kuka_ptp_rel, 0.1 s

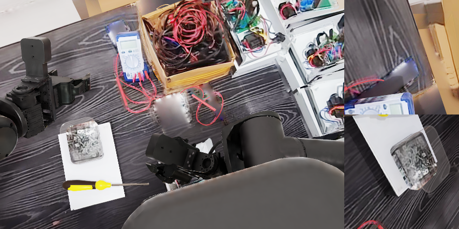R joints -16 -38 67 -129 -50 53 -28, 257 44 149, 37 55 -75, 83 -56 0, 40. L joints -37 55 -63 -99 80 33 21, 500 198 160, 56 -31 -77, -38 -92 10, 81. Camera 158 30 939, 23 -6 -97, -25 -97 0

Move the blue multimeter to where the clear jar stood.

R: PTP_REL {A1 1.16, A2 -2.64, A3 -1.21, A4 -1.29, A5 -0.70, A6 -1.18, A7 -0.50}
R: GRIP(42.0)
L: PTP_REL {A1 0.20, A2 -2.11, A3 -0.10, A4 1.02, A5 0.32, A6 -0.42, A7 1.07}
L: GRIP(80.2)
